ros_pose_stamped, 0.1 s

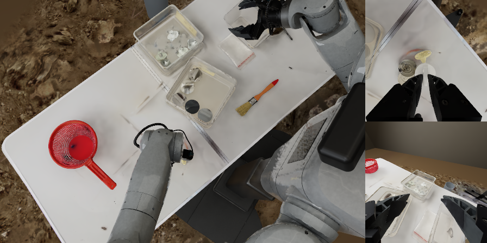R 359 -323 240, 79 16 -59, 24 -97 5, 79. L 307 141 71, -1 -1 -100, -47 88 0, 10. Camera 204 206 1060, 13 -19 -97, -82 -57 0
right_pose: {position: {x: 0.3595, y: -0.3231, z: 0.2396}, orientation: {x: -0.884, y: -0.117, z: -0.452, w: 0.031}}
right_gripper: {position: 0.0788}
left_pose: {position: {x: 0.3068, y: 0.1406, z: 0.0714}, orientation: {x: 0.241, y: -0.971, z: 0.002, w: 0.006}}
left_gripper: {position: 0.0096}

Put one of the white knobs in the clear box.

left_pose: {position: {x: 0.3057, y: 0.0943, z: 0.0971}, orientation: {x: 0.243, y: -0.970, z: 0.009, w: 0.003}}
left_gripper: {position: 0.0000}
